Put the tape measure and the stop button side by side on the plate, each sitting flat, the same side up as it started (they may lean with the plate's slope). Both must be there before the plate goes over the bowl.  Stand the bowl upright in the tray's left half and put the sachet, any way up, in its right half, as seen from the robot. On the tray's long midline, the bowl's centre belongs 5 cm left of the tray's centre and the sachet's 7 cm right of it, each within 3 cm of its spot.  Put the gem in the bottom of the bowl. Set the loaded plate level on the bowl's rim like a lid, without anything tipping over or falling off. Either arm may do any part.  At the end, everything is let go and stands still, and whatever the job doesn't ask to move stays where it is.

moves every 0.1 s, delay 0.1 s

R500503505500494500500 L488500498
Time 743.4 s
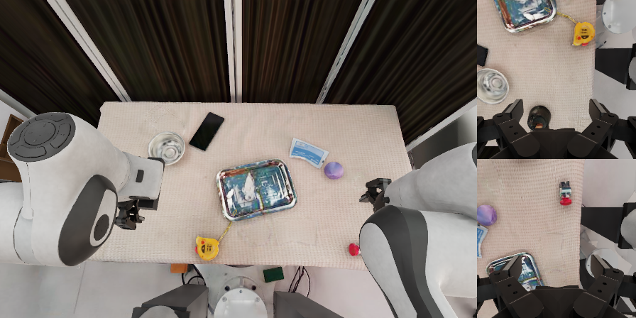C568 R572651272499600497493496400085e561563157 L444648285499600501493501400085e437564166

R501505511500487500500 L477500495
R502511521500475500500 L454500490
R503516530500466500500 L435501484
R504522538499459499500 L422502479
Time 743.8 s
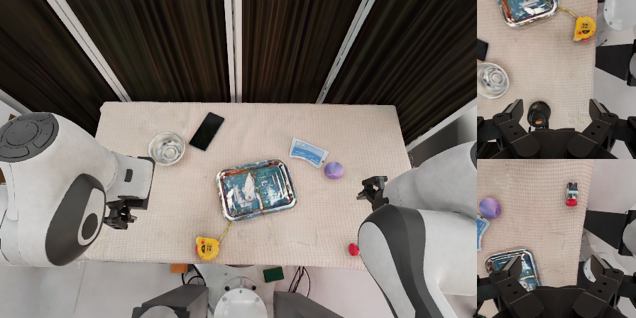C568 R571652276499600499511499401085e563562161 L435647285499600502494502400085e437564165

R505525542498456499500 L417503474
R506527544498454499500 L421503473498502499500
R506528545498454499500 L426504474498502499500
R507529545498454499500 L444503479497502499500
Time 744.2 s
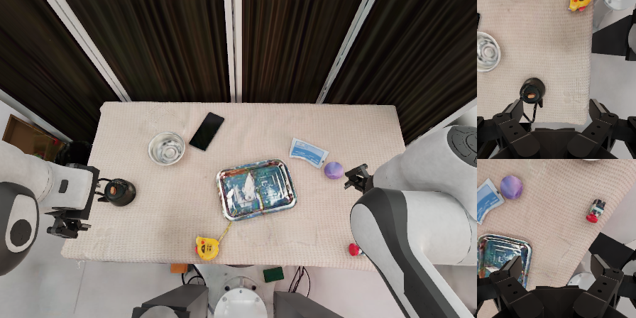C568 R572658286500600500553500415085e567558172 L409648279500600502495502400085e438566163

R507529545498453498500 L458502484497502500500
R506530545498453498500 L477500491497502500500
R506531545498453498500 L488500495497502501500
R506533545498453498500 L494501497497502501500
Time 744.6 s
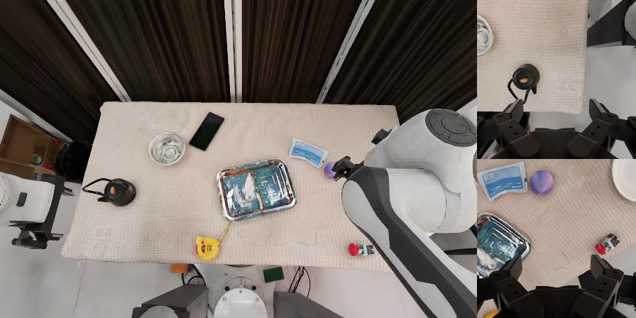C568 R573665298500600501586500448085e569556187 L400648276501600503495503400085e438566162

R507534545498453498500 L496502497496502501500
R507536546498453499500 L496502497496502500500
R505537546499454499500 L496502497497502500500
R504539546499454500500 L497501497497502500500
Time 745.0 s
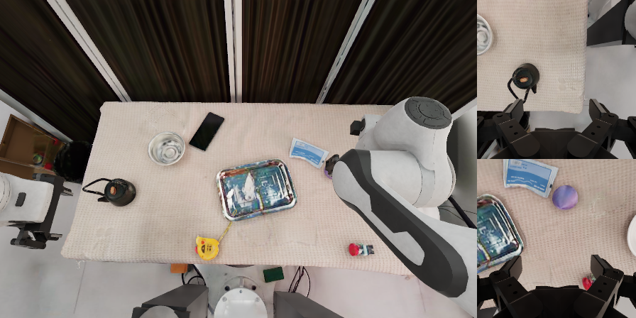C568 R575673309502600501600498494085e568556203 L400648276500600503495503400085e438566162

R503541546498454500500 L497501496497502500500
R502543546498454501500 L497501496497502500500
R503545547498454501500 L497501496497502500500
R503548548499454501500 L497501496497502500500
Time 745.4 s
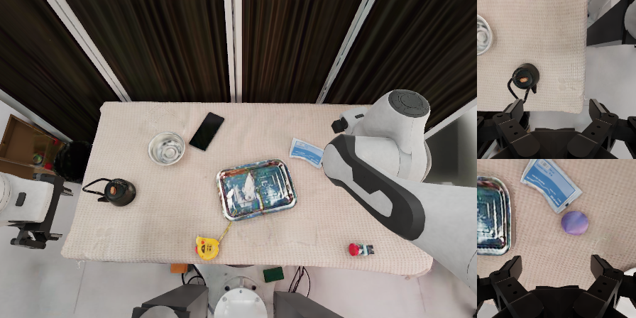C568 R576683320501600501592499540085e565560218 L400648276500600503495503400085e438566162

R504551548499454500500 L497501496497502500500
R504558547499455500500 L497501497497501500500
R503565547498455501500 L497501499
R502567540498463501500 L498500500
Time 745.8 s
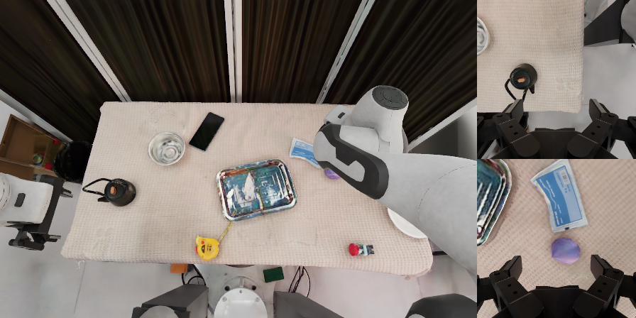C568 R577696331502600501564498577085e563567234 L399648276500600501494501400085e438566163

R502568533499472502500
R501557524499483502500
R500546516500491502500
R499529512500495502500
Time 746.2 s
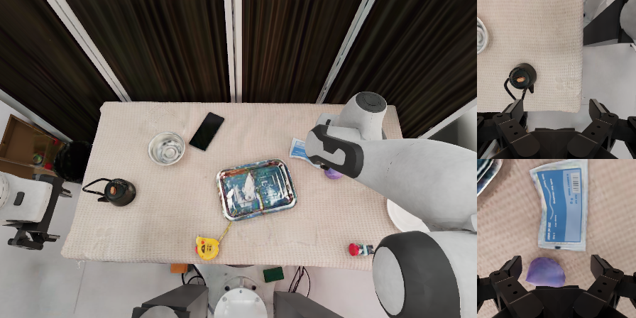C568 R578713337502600499545500589085e564576246 L399648276500600500494500400085e438565163

R498516510500498502500
R498508508
R498505507
R498506505
